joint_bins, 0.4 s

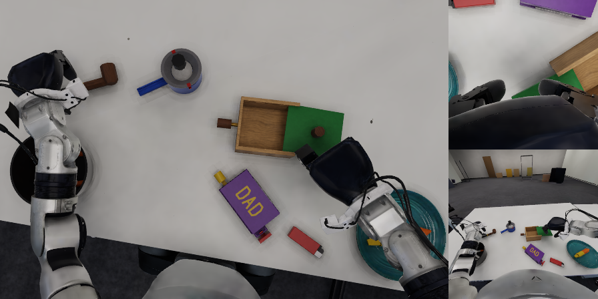R joints -91 -76 122 -13 -5 -7 -12, 296 -142 109, -1 1 -100, 48 88 0, 38, tips -20 56 120, -21 109 120, -53 46 56. L joints -20 38 -3 28 53 30 -29, 356 345 63, 8 -16 -98, 91 42 1, 32, tips 8 63 124, 14 111 122, 51 52 62. Camera 234 20 751, 10 2 -99, 22 -98 0

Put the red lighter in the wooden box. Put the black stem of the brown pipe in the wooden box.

129 127 126 153 98 63 109 120 128 128 128 128 128 128 128 128 128 108 126 124 188 129 108 158 104 128 128 128 128 128 128 128 128 128
